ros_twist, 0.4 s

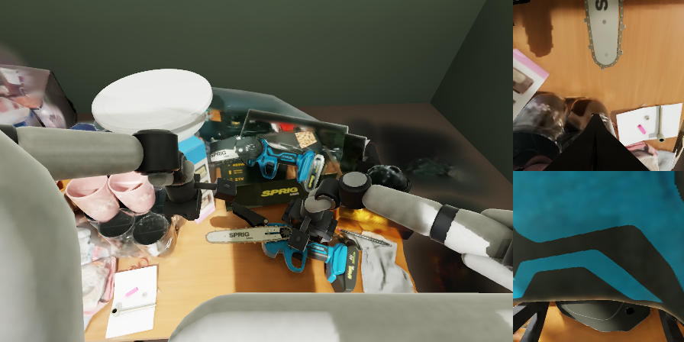R 443 -81 19, 0 0 -100, 49 87 0, 89. L 394 213 164, -1 0 -100, -100 -7 1, 0. Base. Camera 63 61 655, 70 0 -72, 0 -100 0

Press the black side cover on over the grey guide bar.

right_twist: {linear: {x: -0.001, y: -0.001, z: -0.005}, angular: {x: 0.00, y: 0.00, z: -0.01}}
right_gripper: {position: 0.087}
left_twist: {linear: {x: 0.000, y: 0.000, z: 0.000}, angular: {x: 0.00, y: 0.00, z: 0.00}}
left_gripper: {position: 0.000}
cmd_vel: {linear: {x: 0.000, y: 0.000}, angular: {z: 0.000}}
